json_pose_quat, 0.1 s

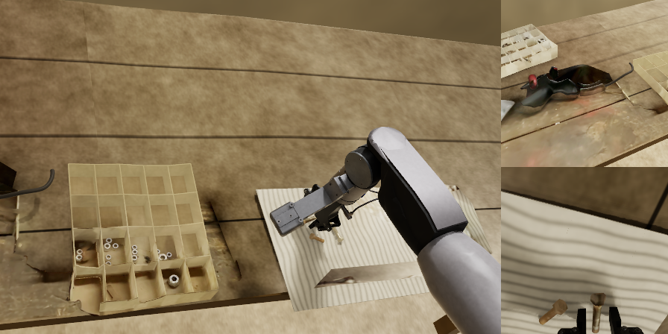R 622 -331 28, 20 -9 -98, 93 32 16, 21. L 365 438 226, 77 -29 -57, -36 -93 -1, 70. Camera 153 200 849, 54 -39 -75, -23 -92 32
{"right": {"position": [0.622, -0.331, 0.028], "rotation": [0.108, 0.581, 0.806, 0.021], "gripper": 0.021}, "left": {"position": [0.365, 0.438, 0.226], "rotation": [0.078, 0.871, -0.164, 0.458], "gripper": 0.070}}

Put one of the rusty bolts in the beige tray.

{"right": {"position": [0.623, -0.332, 0.025], "rotation": [0.107, 0.582, 0.806, 0.017], "gripper": 0.000}}
